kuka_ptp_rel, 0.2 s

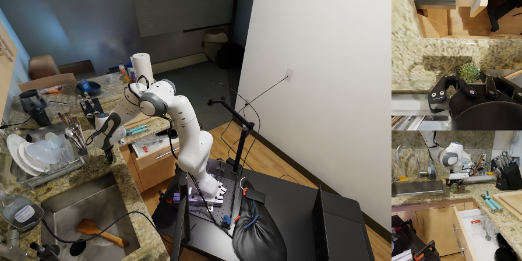R joints -7 19 13 -126 12 151 -61, 582 87 183, 11 19 -98, -82 57 2, 64. Camera -231 586 1134, 28 -69 -67, -93 -37 0

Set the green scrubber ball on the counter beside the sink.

PTP_REL {A1 -0.06, A2 0.08, A3 0.02, A4 0.08, A5 -0.01, A6 0.06, A7 -0.01}
GRIP(23.9)
